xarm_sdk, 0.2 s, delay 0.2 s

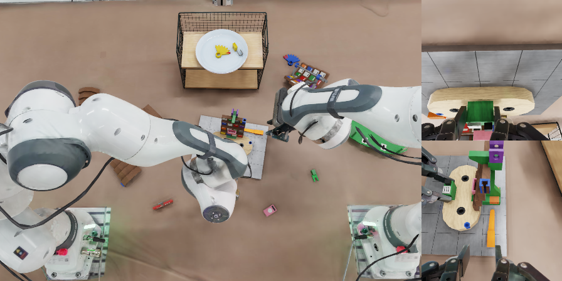R 332 -156 100, 11 45 -88, 98 -19 2, 35. L 271 -10 49, 70 -14 -70, 20 98 1, 35. Camera -41 28 1065, 32 2 -95, -1 -100 -3
right.set_servo_cartesian([332.5, -156.3, 100.0, 178.4, -27.7, 79.7])
right.set_gripper_position(357)
left.set_servo_cartesian([271.2, -10.0, 48.6, 179.4, 45.6, 167.9])
left.set_gripper_position(355)

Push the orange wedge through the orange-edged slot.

right.set_servo_cartesian([336.3, -170.5, 77.0, 177.2, -31.0, 80.8])
right.set_gripper_position(358)
left.set_servo_cartesian([271.3, -11.0, 44.7, 179.5, 45.1, 167.9])
left.set_gripper_position(0)
